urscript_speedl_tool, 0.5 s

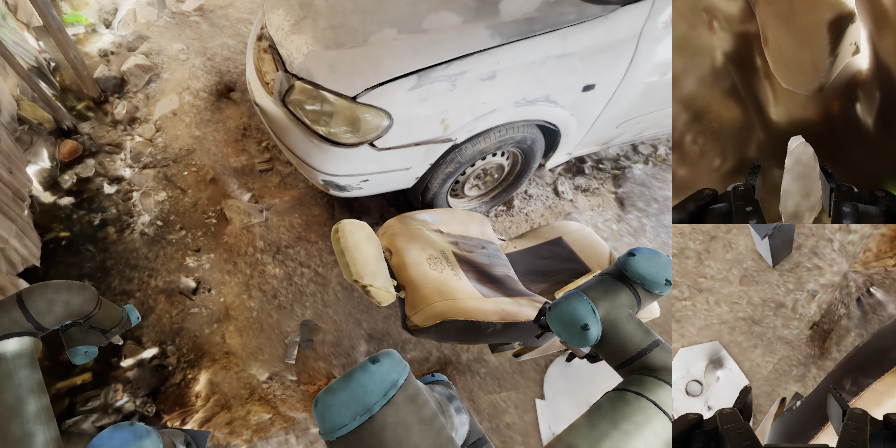R 481 774 288, 1 100 0, -71 1 71, 64. L -877 1405 555, 3 98 18, -55 17 -82, 49. Camera 1171, 0 78 63, 100 0 0

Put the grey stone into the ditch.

speedl(in_tool([0.000, 0.000, 0.000, 0.00, 0.00, 0.00]), a=5) # right
rq_move(70) # right
speedl(in_tool([0.006, -0.013, -0.072, 0.01, 0.00, 0.02]), a=5) # left
rq_move(85) # left
